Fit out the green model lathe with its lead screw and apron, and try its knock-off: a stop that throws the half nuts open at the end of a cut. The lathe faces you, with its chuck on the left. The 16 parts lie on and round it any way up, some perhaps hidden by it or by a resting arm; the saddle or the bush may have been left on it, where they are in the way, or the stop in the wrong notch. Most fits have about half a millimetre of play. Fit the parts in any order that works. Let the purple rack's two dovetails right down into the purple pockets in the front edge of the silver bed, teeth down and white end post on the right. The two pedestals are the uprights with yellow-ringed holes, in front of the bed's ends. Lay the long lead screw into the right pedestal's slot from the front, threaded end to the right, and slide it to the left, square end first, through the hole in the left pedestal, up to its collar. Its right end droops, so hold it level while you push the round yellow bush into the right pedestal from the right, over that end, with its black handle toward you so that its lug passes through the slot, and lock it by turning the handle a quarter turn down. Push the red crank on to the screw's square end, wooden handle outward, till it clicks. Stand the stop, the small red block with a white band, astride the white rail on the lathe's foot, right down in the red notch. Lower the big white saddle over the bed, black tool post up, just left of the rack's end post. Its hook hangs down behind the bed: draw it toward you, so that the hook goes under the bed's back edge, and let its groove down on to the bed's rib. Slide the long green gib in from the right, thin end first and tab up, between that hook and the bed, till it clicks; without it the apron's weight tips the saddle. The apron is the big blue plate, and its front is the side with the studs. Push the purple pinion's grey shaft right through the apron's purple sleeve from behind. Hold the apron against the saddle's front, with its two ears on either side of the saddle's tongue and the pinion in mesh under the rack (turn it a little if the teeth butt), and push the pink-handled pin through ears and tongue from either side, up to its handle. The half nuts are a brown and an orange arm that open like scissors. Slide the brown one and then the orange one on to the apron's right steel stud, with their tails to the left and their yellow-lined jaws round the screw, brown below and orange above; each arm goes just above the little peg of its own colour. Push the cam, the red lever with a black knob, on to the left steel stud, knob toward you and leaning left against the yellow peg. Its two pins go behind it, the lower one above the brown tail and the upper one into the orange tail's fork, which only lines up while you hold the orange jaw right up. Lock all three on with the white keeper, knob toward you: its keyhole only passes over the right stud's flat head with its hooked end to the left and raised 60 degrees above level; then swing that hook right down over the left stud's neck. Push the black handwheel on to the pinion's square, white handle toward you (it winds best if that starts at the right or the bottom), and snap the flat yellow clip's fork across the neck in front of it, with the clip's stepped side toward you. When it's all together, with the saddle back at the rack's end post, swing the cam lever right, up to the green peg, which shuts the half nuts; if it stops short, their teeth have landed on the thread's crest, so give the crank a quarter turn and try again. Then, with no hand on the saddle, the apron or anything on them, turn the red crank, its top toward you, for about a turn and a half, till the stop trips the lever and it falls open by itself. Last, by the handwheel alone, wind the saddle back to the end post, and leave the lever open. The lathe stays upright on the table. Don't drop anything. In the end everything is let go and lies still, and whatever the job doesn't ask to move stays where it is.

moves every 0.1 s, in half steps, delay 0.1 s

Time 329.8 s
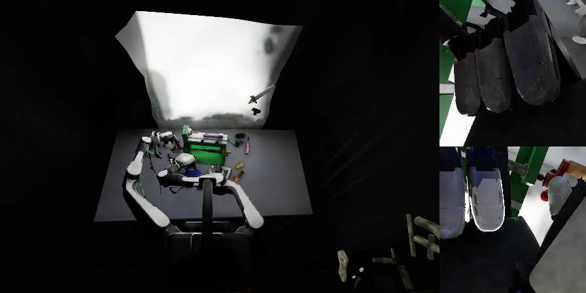C560 R460814394477594526442508419090 L446811428597519485504548588020

L504500502496500500490
L504500500500500498490
L502500502506500498490
L502500500508498499490
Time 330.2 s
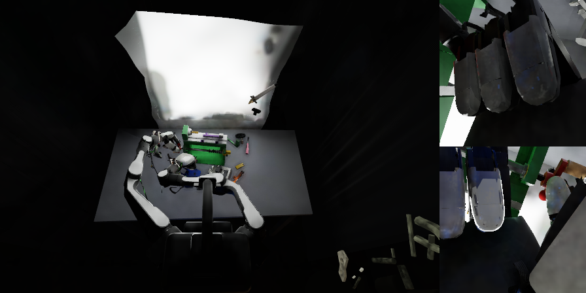C560 R460814394477594526442508419090 L447810428597518484506547588020

L502500498508498499490
L502500500
L502498500
hold
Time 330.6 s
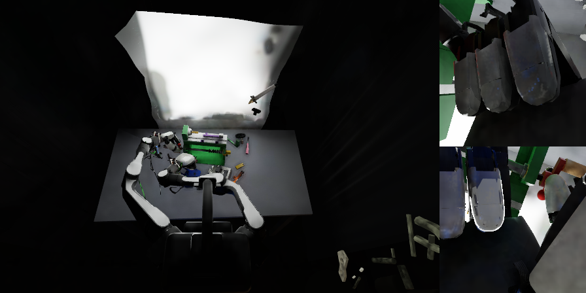C560 R460814394477594526442508419090 L448811428597518485505544590020

hold
hold
hold
L500500500506500498490
L502500500514498499490
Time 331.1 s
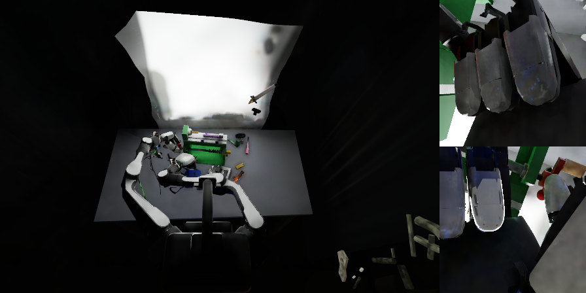C560 R460814394477594526442508419090 L448810428597519484506542591020

L504500498514496497490
L504500498512498497490
L504500498508498497490
L506498498504498496490
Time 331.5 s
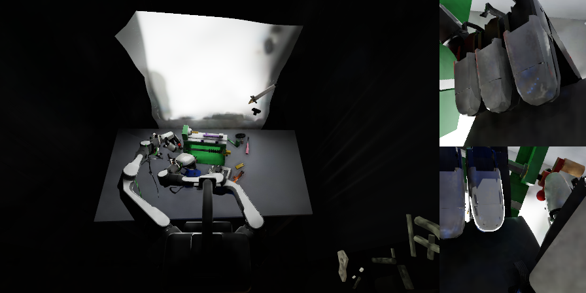C560 R460814394477594526442508419090 L448811428597520487506533594020

L508498499498498498490
L508498501494500500490
L508498503492502499490
L510498501490502499490
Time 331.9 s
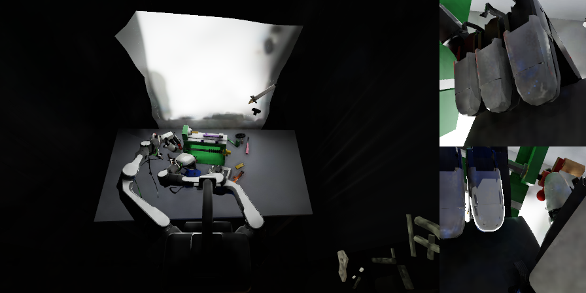C560 R460814394477594526442508419090 L448810428597520488504536593020

L512500501494502500490
L512500501
L512500501502500496490
L512500499508500497490
